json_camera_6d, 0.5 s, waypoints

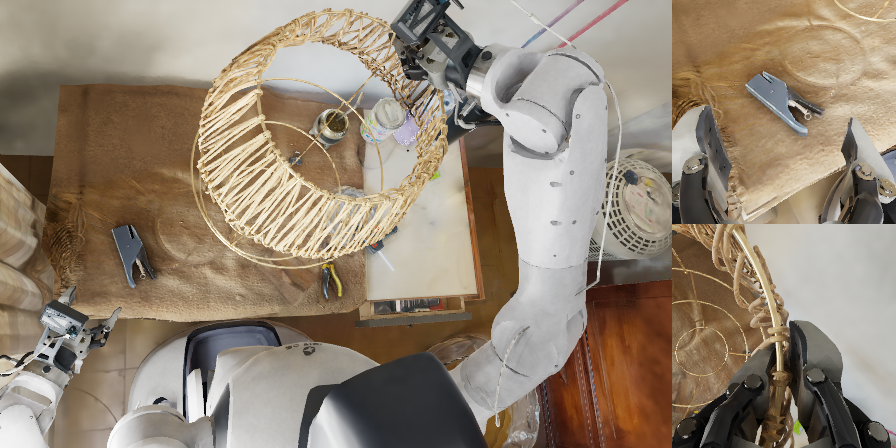R 82 -263 724, -69 -50 53, 61 -79 4, 3. L -459 144 995, 29 -74 61, 86 48 18, 84. Camera 1265, 30 -20 -93
{"right": {"position": [0.082, -0.263, 0.724], "rotation": [-0.396, -0.353, -0.848, 0.612, -0.790, 0.043], "gripper": 0.003}, "left": {"position": [-0.459, 0.144, 0.995], "rotation": [0.420, -0.471, -0.776, 0.861, 0.476, 0.177], "gripper": 0.084}}

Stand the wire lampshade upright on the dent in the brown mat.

{"right": {"position": [-0.036, -0.233, 0.688], "rotation": [-0.415, -0.354, -0.838, 0.602, -0.797, 0.038], "gripper": 0.000}, "left": {"position": [-0.459, 0.144, 0.995], "rotation": [0.419, -0.471, -0.776, 0.862, 0.475, 0.177], "gripper": 0.085}}
